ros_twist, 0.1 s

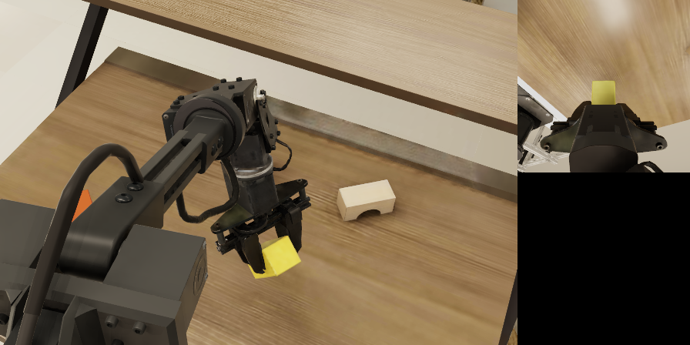R 272 18 104, -19 -29 -94, 87 -49 -2, 29. Camera -26 -114 604, 58 28 -76, 44 -90 0

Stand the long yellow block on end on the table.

twist: {linear: {x: -0.108, y: 0.015, z: -0.026}, angular: {x: -0.82, y: 0.35, z: -0.04}}
gripper: {position: 0.019}
